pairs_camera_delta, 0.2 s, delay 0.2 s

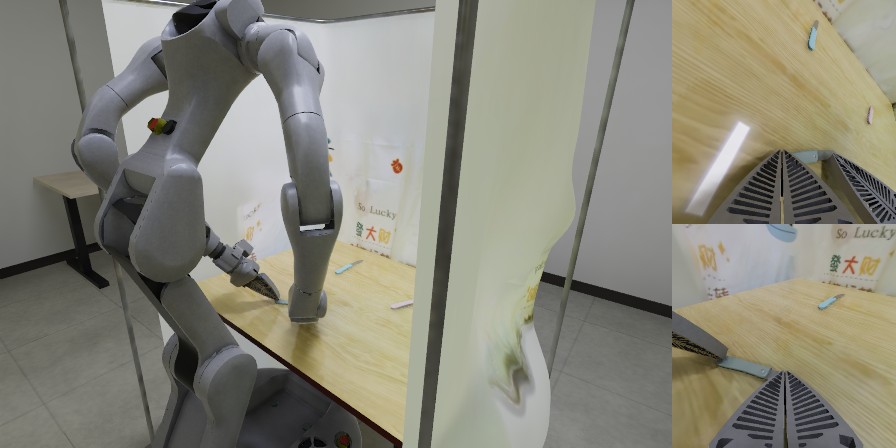R -89 256 1285, -4 20 98, 100 -1 5, 0. L -197 236 1331, 66 62 42, 74 -45 -50, 0. Camera 702, 0 -94 -34

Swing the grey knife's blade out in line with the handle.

R: position x=-24 y=+1 z=-2 rotation rx=-0.2 ry=+0.5 rz=+0.0 | L: position x=-4 y=+5 z=-2 rotation rx=-0.2 ry=-0.1 rz=+0.8
